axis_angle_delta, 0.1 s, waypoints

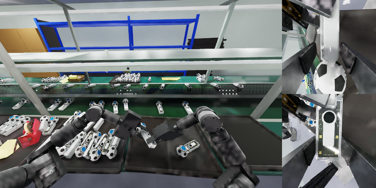R 449 -55 157, 5 70 -71, 36 -68 -64, 42. L 500 -15 161, -1 -80 -60, -30 57 -76, 45. Base. Camera 138 -2 637, 87 0 -49, -1 -100 -2

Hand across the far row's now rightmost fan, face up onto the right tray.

right position: 0.2 -0.1 -0.1; rotation: 0.25 -0.90 -0.36 0.7; gripper: 0.0
left position: 0.1 2.5 1.8; rotation: 0.82 0.35 0.45 0.7; gripper: 4.4
base: -0.1 0.0 0.0
